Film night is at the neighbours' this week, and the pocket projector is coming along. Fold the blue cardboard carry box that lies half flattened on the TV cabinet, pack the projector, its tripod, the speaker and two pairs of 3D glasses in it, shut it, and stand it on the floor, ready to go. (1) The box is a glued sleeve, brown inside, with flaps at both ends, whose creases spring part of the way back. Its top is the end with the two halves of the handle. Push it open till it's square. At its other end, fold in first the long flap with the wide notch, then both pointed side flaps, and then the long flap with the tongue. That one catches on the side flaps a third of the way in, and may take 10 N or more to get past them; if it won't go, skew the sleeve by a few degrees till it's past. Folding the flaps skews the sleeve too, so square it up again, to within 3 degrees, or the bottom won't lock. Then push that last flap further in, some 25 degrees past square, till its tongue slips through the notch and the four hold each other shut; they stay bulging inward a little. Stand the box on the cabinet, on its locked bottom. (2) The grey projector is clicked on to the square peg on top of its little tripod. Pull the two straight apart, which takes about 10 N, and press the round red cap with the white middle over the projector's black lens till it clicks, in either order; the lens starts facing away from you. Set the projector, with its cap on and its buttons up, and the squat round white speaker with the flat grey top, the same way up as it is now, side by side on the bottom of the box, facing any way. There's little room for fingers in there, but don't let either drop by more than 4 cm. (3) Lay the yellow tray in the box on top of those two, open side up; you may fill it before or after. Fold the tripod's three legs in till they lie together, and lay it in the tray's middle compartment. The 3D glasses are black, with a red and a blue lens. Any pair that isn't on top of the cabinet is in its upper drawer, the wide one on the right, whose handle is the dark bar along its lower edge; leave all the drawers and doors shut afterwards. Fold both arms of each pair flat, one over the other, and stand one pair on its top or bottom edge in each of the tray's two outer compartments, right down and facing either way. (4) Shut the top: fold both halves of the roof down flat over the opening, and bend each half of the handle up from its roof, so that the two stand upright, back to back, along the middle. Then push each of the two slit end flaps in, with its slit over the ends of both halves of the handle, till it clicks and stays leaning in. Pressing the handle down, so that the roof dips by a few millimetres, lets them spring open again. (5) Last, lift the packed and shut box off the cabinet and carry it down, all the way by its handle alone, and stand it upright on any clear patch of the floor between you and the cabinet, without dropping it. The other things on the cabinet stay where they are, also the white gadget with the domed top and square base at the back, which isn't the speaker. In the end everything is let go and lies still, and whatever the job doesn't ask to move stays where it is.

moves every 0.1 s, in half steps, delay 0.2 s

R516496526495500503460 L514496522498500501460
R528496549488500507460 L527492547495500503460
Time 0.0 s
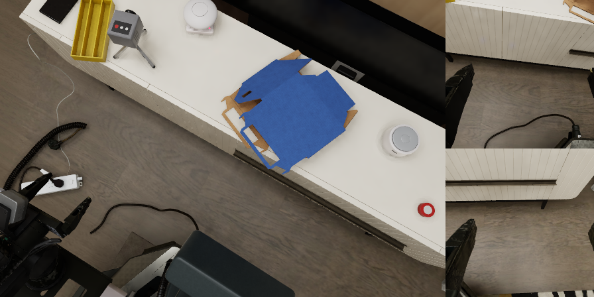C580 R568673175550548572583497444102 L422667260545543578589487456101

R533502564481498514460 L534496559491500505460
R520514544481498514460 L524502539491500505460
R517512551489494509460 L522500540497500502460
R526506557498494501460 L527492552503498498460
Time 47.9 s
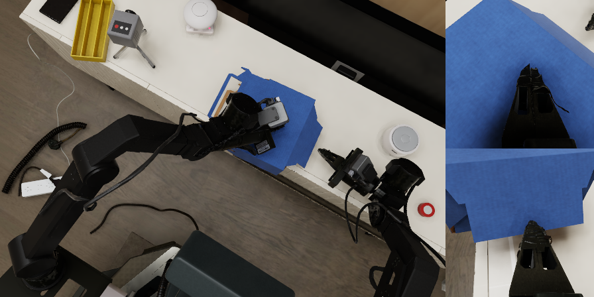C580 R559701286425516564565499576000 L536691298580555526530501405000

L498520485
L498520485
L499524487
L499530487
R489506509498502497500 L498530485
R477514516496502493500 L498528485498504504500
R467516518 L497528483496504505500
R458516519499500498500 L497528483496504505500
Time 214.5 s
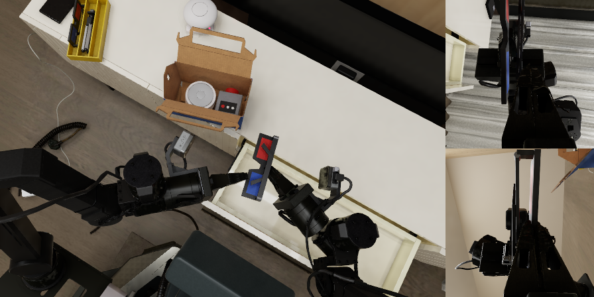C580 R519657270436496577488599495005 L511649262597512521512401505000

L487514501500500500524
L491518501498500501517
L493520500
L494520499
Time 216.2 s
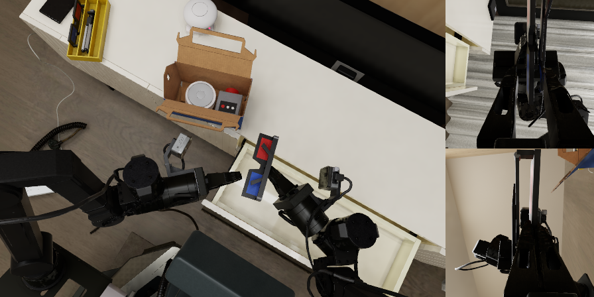C580 R519657270436496577488599495005 L510656264597510521509401505023

L515500505
L517502504
L517502504
L514500503
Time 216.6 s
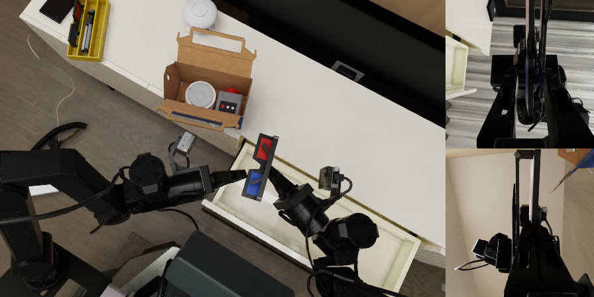C580 R519657270436496577488599495005 L512656264597510521509401505023

L508500502500500500477
L503498501500500500477
L502500499500500500488
hold
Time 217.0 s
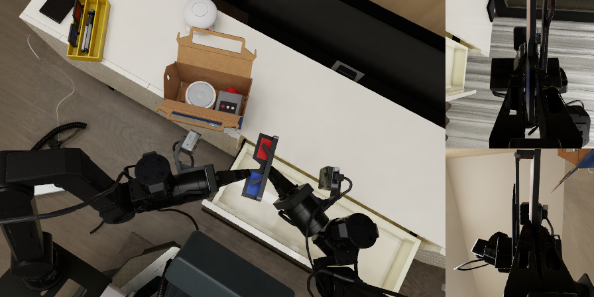C580 R519657270436496577488599495005 L514656265597510521509401505012

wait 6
R500500500500500500514
R500500500500500500506
hold
hold
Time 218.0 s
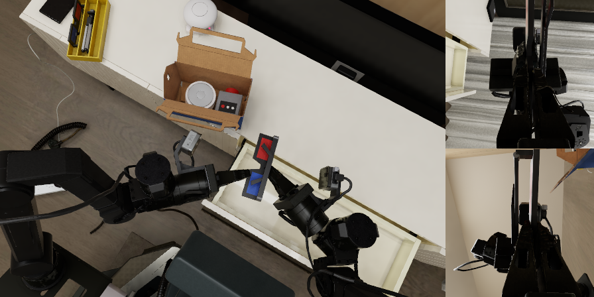C580 R519658270436497577488599494010 L514656265597510521509401505005

hold
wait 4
R515500482
R529500463
R540502454498500497500
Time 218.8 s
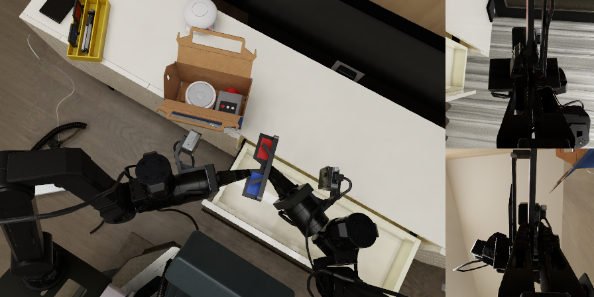C580 R519658269436497577488599494010 L514656265597510521509401505005

R544506454499502494500
R533518458498500482500
R522532463497496472500
R513530468493494474490 L479492523500498504496
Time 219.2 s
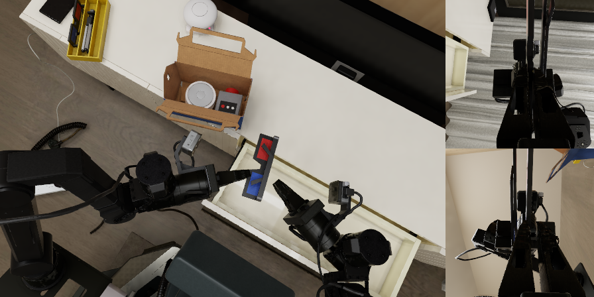C580 R524659261435499576492599494010 L514656265597510521509401505005

R510522475494496478490 L458486542500498507496
R508518479497498480500 L443478561501498509496
R507510489497500488500 L462482542
R507512489497498488500 L462488542501496506496
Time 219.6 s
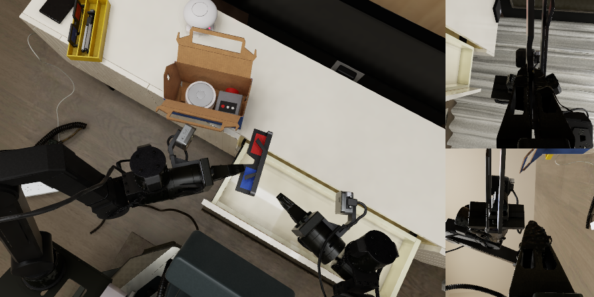C580 R526666255433512573509599492000 L510656269597514521514401505005

R507520484497496483500 L456490546500500507496
R509522480496498479500 L444488562501498509496
R507512489497500488500 L464482545503496505496
R506510487497498488500 L464488545503494505496
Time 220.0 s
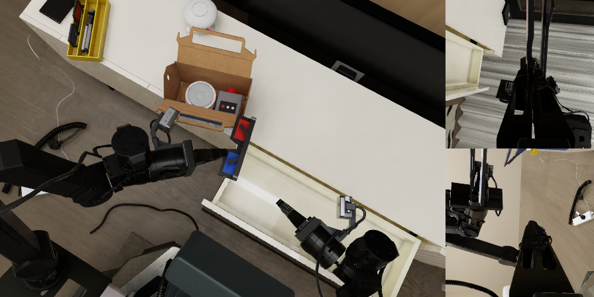C580 R527670252433521571520597491000 L502655276596520519519402505005

R506520482497498480500 L457494548502498508496
R506524480496498479500 L444494565505496511496
R504510488497498488500 L464490545504496507496
R505512485497498488500 L464492545504496507496
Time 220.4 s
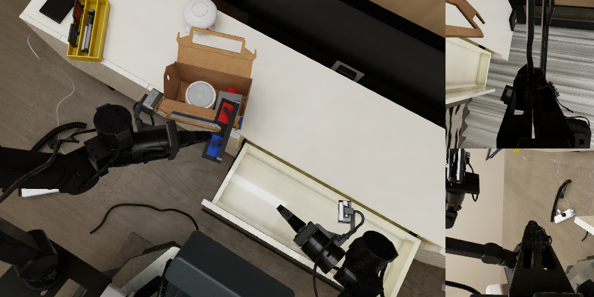C580 R528673250435530570532594490000 L494654284595525520524403505005

R506520482498496482500 L457498548504500510496
R506522480496496479500 L444498565506496513496
R503516486495498489500 L463494544504496507496
R502512485497498488500 L463496544502496508496
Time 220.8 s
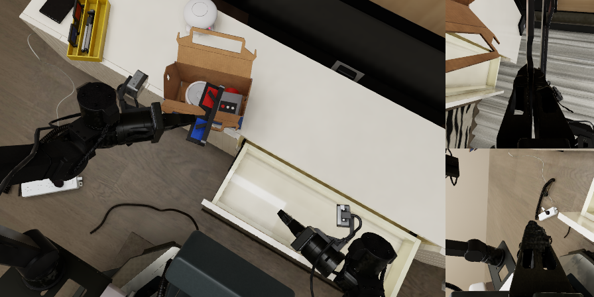C580 R528677247437538568543590490000 L486654293593530520530405503005

R503518482498496482500 L457502548502500511496
R503524477495496480500 L445504567506496513496
R501514486495498489500 L464502545505496509496
R501514483497496488500 L465508543502496511496
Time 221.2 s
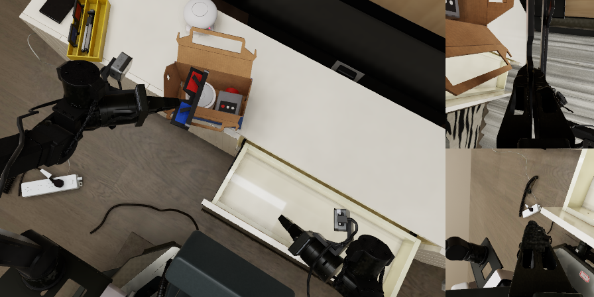C580 R530680244441546566553584489000 L478654301591535521536407502005

R502520480498496482500 L458510547503498512496
R501526476495496480500 L445512564504496514496
R499514484497496488500 L465508543504496510496
R499512484497496488500 L465510543502496511496
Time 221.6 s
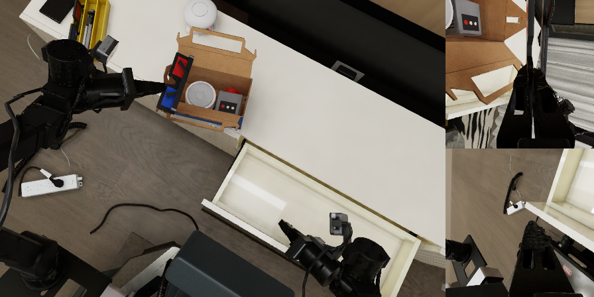C580 R530684242444552565560579488000 L472655308589540523541409500005

R503518482497496483500 L458514547503500512496
R501524476495494480500 L447516563504496514496
R501516483497496488500 L463514544501496509496
R499514484497496488500 L466512540502498511496
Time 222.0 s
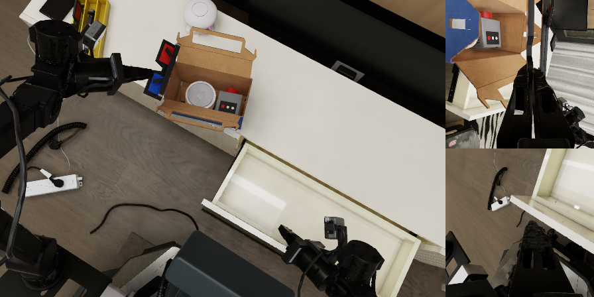C580 R531688238450560562570570488000 L463658318585547525549413497005

R502520480498496482500 L458516547506498513496
R501524476497496480500 L448518560505496516496
R498516482497496488500 L465516538501496509496
R499514484497496488500 L466516540501496509496
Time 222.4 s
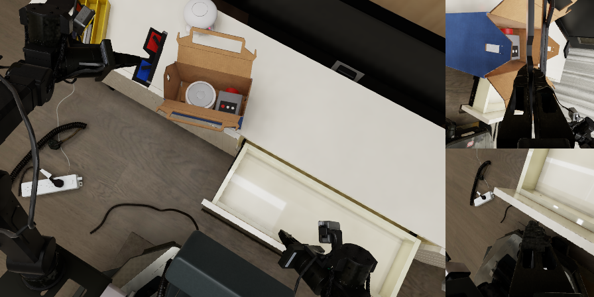C580 R532692235456567560578562489000 L456661326580554527557418496005

R503520482497496483500 L457518545505498511496
R501524476496494479500 L447522559507498515496
R499516484497496488500 L465518538502496511496
R497516483497496488500 L466518537502496511496
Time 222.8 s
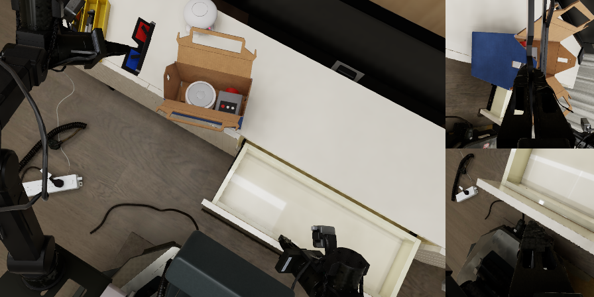C580 R532695232462573557585552490000 L449665334575559529563423494005

R501522483497496483500 L459520544506498513496
R499528475495494480500 L447526556508496516496
R497520480495496489500 L464522536502496511496
R496520482495494489500 L465520535502498511496
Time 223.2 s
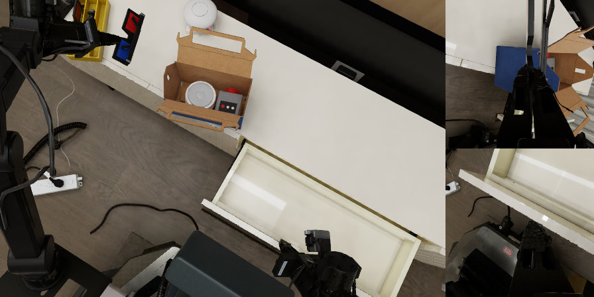C580 R533698230470577556590542491000 L442669342570564532569428493005

R502524480496494482500 L459522544506498513496
R501530476495494480500 L447528556508496516496
R497522480495496489500 L462524533502496511496
R496520482495496489500 L464524534504496510496
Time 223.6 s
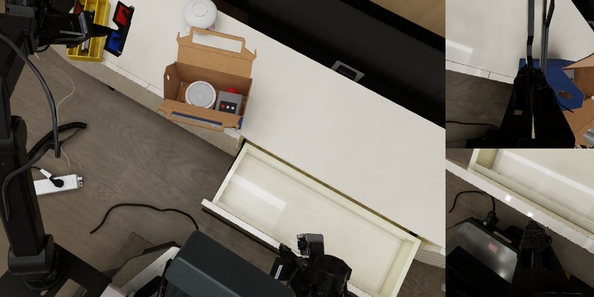C580 R534702227477581554594532492000 L435674349564569535575435492005

R501524478496494482500 L458524542507498515496
R500530474495492480500 L450528552509496518496
R496522479494496487500 L463524532504496510496
R497522480494496487500 L465526531504498510496
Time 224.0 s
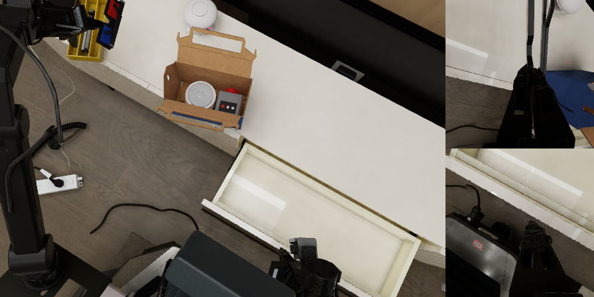C580 R534705224485584552597521494000 L427679357556573538581442491005

R499526479497494483500 L457528541507498515496
R500532474495494480500 L447532551509496518496
R496526479494494487500 L462526530504496510496
R498534485494494490500 L464526529504496510496
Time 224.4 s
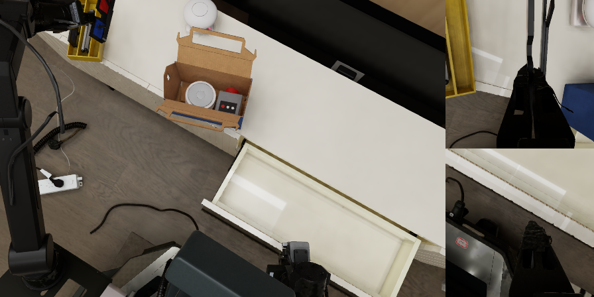C580 R535709221493586551599511496000 L420685364549576542586450490005

R503540489495496489500 L462526533506496513496
R503546486495498489500 L460526538507498515496
R501542483494498490500 L464528529505496511496
R501528486494498494500 L477518516501498506496
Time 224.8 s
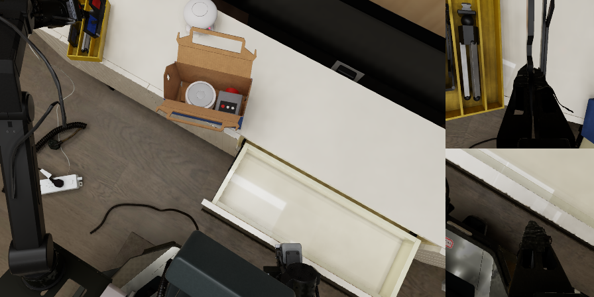C580 R535714220498586550600503498000 L413690370542579546590458491005

R502528492494498499500 L488514507
R503528498 L493512507504500502496
R506532499 L493516504
R504528495 L494520499
